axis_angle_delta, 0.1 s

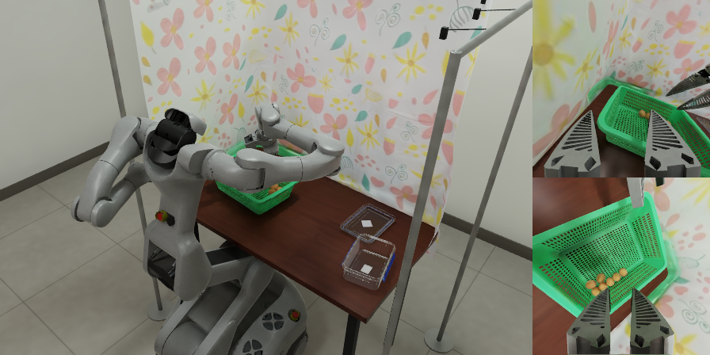R 490 72 167, 34 25 -90, 51 76 41, 50. L 351 260 149, 92 1 -38, 14 -94 30, 119. Camera -803 -996 1237, 63 53 -56, 64 -77 0

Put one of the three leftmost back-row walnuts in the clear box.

right position: 0.7 3.4 0.6; rotation: -0.63 -0.11 0.77 10.3; gripper: 5.0
left gripper: 11.9
